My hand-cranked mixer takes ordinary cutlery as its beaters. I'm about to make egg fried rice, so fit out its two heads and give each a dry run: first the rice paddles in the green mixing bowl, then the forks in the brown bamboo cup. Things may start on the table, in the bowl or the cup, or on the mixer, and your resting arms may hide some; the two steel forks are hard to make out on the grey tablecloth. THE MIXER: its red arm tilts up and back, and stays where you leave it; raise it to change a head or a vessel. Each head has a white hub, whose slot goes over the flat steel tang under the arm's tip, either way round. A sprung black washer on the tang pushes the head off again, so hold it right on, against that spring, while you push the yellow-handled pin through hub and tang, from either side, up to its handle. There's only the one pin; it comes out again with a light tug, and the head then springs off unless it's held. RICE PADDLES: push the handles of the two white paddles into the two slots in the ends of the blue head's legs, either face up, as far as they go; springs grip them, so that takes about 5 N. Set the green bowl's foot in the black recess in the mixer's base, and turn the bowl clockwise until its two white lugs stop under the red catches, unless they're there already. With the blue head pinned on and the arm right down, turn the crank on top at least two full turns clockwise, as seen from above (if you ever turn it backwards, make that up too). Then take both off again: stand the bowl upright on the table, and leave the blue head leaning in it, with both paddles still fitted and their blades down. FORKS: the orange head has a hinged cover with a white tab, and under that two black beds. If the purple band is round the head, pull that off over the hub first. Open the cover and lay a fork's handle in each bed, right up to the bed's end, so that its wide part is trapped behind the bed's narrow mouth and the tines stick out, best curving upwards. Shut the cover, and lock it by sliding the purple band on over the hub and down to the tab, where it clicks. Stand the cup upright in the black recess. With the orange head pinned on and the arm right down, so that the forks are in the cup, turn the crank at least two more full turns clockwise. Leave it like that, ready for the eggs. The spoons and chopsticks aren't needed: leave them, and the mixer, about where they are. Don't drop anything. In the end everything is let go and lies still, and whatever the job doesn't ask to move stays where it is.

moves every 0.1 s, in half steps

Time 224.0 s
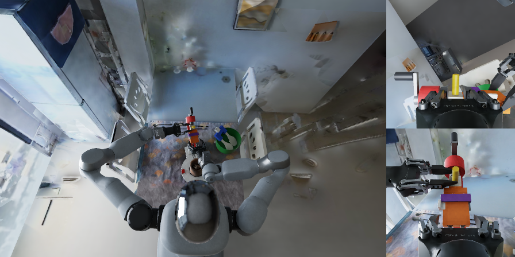C560 R508795396472539588596511526072e617741335 L508778408596511527518550415031e385727324

R514476461500498498500 L475472485494498498500
R529448429500496498500 L449446470488494497500
R541452428500484498500 L459452484482488495500
R550476444500472498500 L490472494476488493500
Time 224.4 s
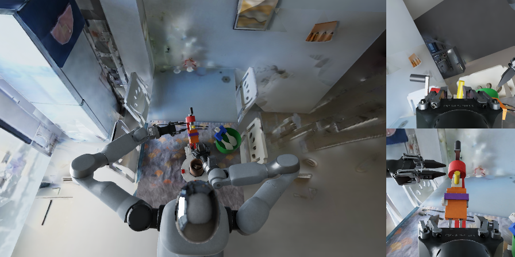C560 R513789384464540585593510535072e627736325 L501770406594511532525540412031e379725315

R553492468502480498500 L502488498480494495500
R555500474502478496500 L496486508478490495500
R555506470500468494500 L499486516470486493500
R577508473500468494500 L501480514468484491506
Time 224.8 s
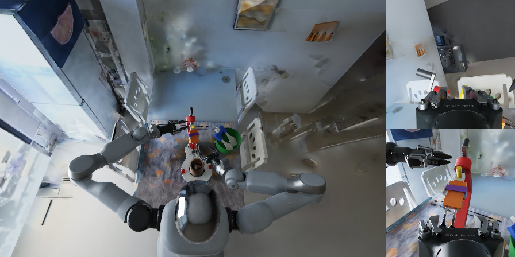C560 R521789377449541576585508552072e643730301 L500768408592513537533523408031e378724314

R577506477502468494500 L501482514468484491506
R581510480502470494500 L499482514468484491506
R579510483502470494500 L501484514468486491500
R579510483502470494500 L499484516468486491500
